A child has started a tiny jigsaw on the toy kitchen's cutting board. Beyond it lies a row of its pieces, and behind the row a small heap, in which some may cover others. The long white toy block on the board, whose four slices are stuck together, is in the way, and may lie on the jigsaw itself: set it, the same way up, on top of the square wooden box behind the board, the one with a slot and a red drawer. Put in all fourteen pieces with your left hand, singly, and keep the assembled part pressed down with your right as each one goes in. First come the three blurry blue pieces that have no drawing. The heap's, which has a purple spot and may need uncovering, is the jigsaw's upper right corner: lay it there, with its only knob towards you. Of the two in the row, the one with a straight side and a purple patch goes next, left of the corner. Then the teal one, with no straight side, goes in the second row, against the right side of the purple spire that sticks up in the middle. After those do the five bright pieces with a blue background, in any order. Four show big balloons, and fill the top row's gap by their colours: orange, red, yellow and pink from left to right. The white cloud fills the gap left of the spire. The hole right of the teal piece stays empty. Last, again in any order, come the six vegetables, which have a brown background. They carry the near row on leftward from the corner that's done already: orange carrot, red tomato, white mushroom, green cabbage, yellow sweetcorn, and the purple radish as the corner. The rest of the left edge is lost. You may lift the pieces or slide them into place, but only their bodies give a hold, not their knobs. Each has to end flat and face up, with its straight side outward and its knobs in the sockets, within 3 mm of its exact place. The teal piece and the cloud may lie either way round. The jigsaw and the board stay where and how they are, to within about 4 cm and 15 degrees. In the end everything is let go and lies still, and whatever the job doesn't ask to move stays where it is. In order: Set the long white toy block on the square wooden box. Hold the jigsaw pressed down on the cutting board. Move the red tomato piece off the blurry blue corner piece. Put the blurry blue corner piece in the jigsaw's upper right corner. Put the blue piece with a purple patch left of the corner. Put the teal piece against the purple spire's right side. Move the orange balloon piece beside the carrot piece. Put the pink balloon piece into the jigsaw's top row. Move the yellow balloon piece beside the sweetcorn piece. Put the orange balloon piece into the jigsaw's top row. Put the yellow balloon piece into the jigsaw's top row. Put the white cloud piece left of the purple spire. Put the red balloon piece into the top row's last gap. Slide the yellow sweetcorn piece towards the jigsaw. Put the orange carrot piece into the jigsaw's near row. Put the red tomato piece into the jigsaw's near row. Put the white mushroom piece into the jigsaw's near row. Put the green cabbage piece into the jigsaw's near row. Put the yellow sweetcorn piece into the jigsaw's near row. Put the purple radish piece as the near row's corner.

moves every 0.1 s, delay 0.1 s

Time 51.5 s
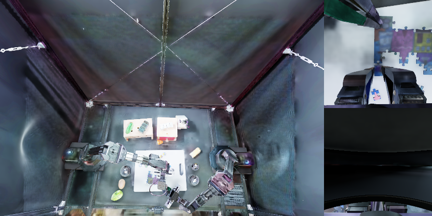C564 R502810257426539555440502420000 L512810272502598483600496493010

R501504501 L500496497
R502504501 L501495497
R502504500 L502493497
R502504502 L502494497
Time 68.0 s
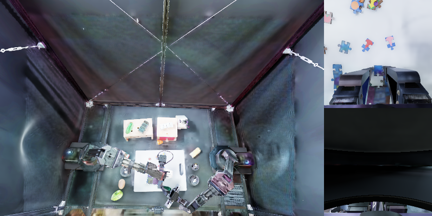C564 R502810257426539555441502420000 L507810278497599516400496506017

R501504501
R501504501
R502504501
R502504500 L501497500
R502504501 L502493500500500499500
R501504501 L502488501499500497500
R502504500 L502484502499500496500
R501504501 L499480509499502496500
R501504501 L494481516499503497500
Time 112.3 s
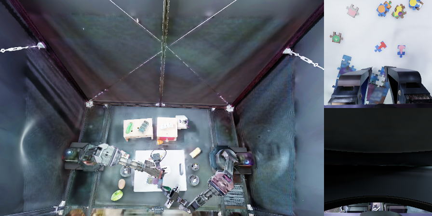C564 R502810257426539555441502420000 L503806283494599512408499460019

R502504501 L500490558497444498500
R502504501 L499491549498452498500
R502504500 L498493541498461499500
R502504501 L495498525499475501500
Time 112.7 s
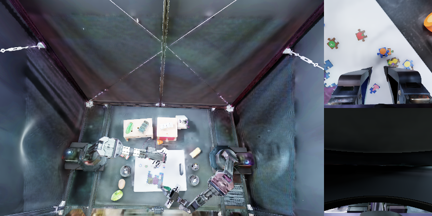C564 R502810257426539555441502420000 L503806299489599506444499417019

R502504501 L492502515499486502500
R502504500 L492505506499494503500
R502505501 L491507503500497503500
R502504501 L492506502500498503500
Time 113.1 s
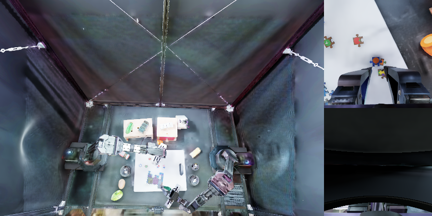C564 R502810257426539555441502420000 L502806303487599503459498409019

R502504501 L493506503500498503500
R502504501 L494505503
R502504501 L495504503
R502504501 L495503503
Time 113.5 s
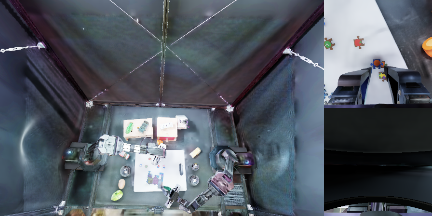C564 R502810257426539555441502420000 L501807304486599503460497409019

R502504501 L495503503
R502504501 L496502502
R502504501 L496502502
R502504501 L497501502
R502504501
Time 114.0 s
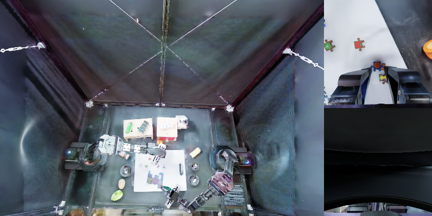C564 R502810257426539555441502420000 L500808304484599503460497408019

R502504501
R502504501
R502504501
R502504501 L499503500
R502504500 L498506500500500501500
R502504501 L498506500
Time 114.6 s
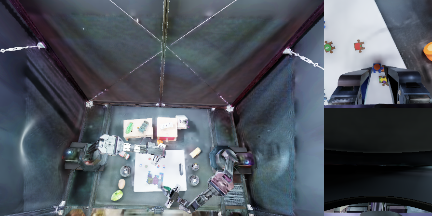C564 R502810257426539555441502420000 L499808304484599503461496408019

R502504501 L499506500500501501500
R502504501 L499506500
R502504501 L499506500500500501500
R502504501 L499504500
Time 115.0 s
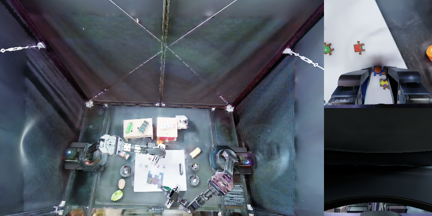C564 R502810257426539555441502420000 L499810304482598503461496408019

R502504501 L499502500
R502504501
R502504501
R502504501
R502504501
R502504501
R502505501
R502504501
R502504501 L500501500500500501489
R502504501 L500501500500500501489
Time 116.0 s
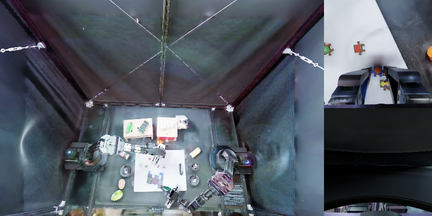C564 R502810257426539555441502420000 L499811304482598503461496408017

R502504501 L500501500500501500493
R502504501
R502504501
R502504501
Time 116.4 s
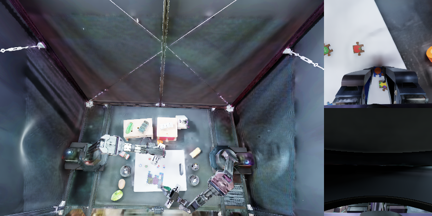C564 R502810257426539555441502420000 L498811305482598503461496408013

R502505501 L500501499500500501504
R502504501
R502504501
R502504501
R502504501
R502504501
R502504501
R502504501
R502504501 L501497499500501499500
R502504501 L502494499
R502504501 L503489499500500497507
R502504500 L505484499500500496500
R502504501 L506480498500504495500
R502504501 L507476498500507494500
R502504501 L507478494501520494500
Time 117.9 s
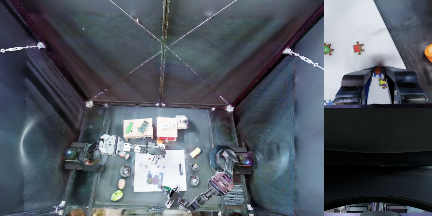C564 R502810257426539555441502420000 L499809305484599503459496409013

R502504501 L507482490501531494500
R502504501 L506487484502543495500
R502504501 L506488481503550496500
R502504501 L503493482503548497500
